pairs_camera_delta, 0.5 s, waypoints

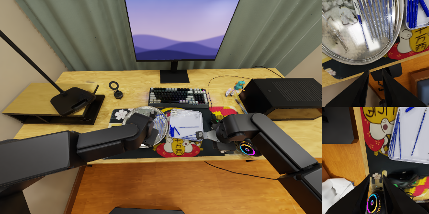R 238 163 507, 0 59 81, 4 -81 59, 29. L -66 155 519, 0 59 81, 93 29 -22, 29. Base. Camera 594, 0 -58 -81

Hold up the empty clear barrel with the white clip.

R: position x=+0 y=+0 z=+0 rotation rx=-0.1 ry=+0.0 rz=-0.1 grip=+1 | L: position x=+0 y=+0 z=+0 grip=+1 | base forward=+21 left=+13 turn_left=+0.0
